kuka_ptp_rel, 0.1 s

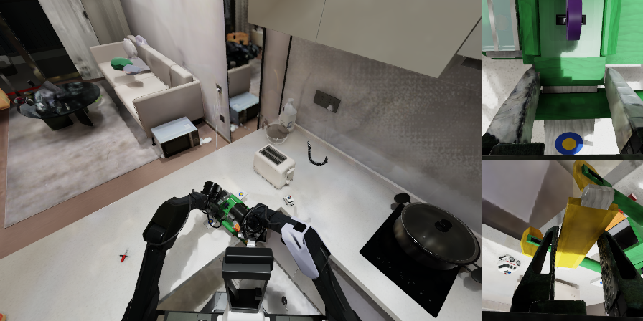R joints 51 128 -113 61 -17 -122, 309 -27 145, 22 -2 -97, 15 99 1, 30. L joints -23 128 -94 25 -4 19, 447 129 81, 30 -26 -92, -66 -75 -1, 54. Camera -50 2 966, 70 3 -72, 4 -100 0

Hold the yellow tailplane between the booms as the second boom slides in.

R: GRIP(16.8)
L: PTP_REL {A1 -0.13, A2 -1.07, A3 2.28, A4 -1.33, A5 0.88, A6 -2.46}
L: GRIP(41.3)
